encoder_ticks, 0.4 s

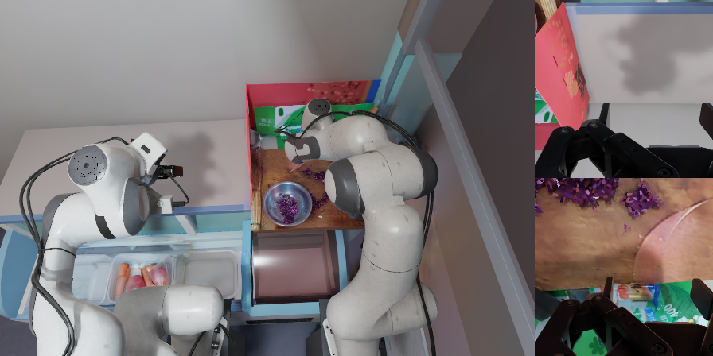R joints 10 27 0 -116 -6 157 16, 651 -138 94, 24 1 -97, 3 100 2, 78. L joints 3 -64 9 -160 4 126 4, 345 314 405, 48 0 -88, -3 100 -2, 87. Camera -102 -1 1136, 51 2 -86, 0 -100 -2
2162,2354,2047,723,1976,3837,2225,78,2085,1324,2148,224,2088,3477,2096,87

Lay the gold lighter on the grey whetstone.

2159,2466,2037,848,1965,3834,2217,78,2085,1324,2148,224,2088,3477,2096,87
